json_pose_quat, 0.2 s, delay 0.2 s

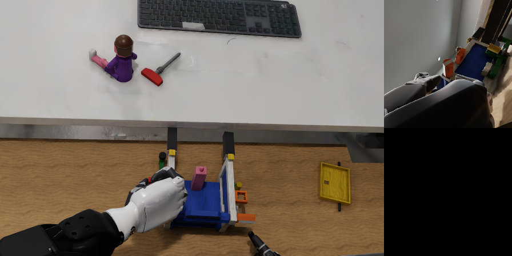R 304 -41 -43, 73 49 47, 55 0 -84, 23, tips -22 93 166, -23 137 174, -27 102 120, -46 104 116, -64 103 111. L 376 141 17, 86 -4 -52, 0 -100 8, 50, tips -6 83 166, -6 149 177, 7 99 121, 26 105 118, 44 109 116. Camera 8 192 713, 57 -13 -81, -2 -99 14
{"right": {"position": [0.304, -0.041, -0.043], "rotation": [0.686, -0.486, 0.167, -0.516], "gripper": 0.023, "thumb": [-0.022, 0.093, 0.166], "index": [-0.023, 0.137, 0.174], "middle": [-0.027, 0.102, 0.120], "ring": [-0.046, 0.104, 0.116], "little": [-0.064, 0.103, 0.111]}, "left": {"position": [0.376, 0.141, 0.017], "rotation": [0.034, 0.871, 0.018, 0.490], "gripper": 0.050, "thumb": [-0.006, 0.083, 0.166], "index": [-0.006, 0.149, 0.177], "middle": [0.007, 0.099, 0.121], "ring": [0.026, 0.105, 0.118], "little": [0.044, 0.109, 0.116]}}

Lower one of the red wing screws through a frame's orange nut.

{"right": {"gripper": 0.028}, "left": {"position": [0.376, 0.141, 0.011], "rotation": [0.033, 0.872, 0.019, 0.488], "gripper": 0.000, "thumb": [-0.006, 0.082, 0.166], "middle": [0.007, 0.099, 0.122]}}
